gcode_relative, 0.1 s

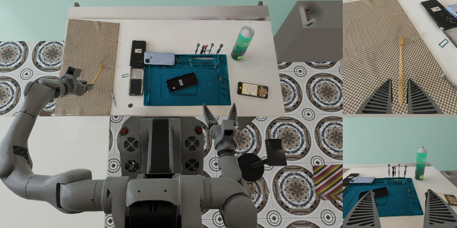R 366 -266 201, 93 -2 -36, -2 -100 0, 119. L 557 369 29, 46 -19 -87, -40 -92 -1, 35. Camera -6 -43 1244, 31 -1 -95, -2 -100 1

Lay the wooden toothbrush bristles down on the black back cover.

T1 G91 G1 X0.0 Y0.0 Z0.0 A0.0 B0.0 C0.0 S119.1
T2 G91 G1 X0.3 Y0.6 Z-1.4 A0.0 B0.0 C0.0 S34.7
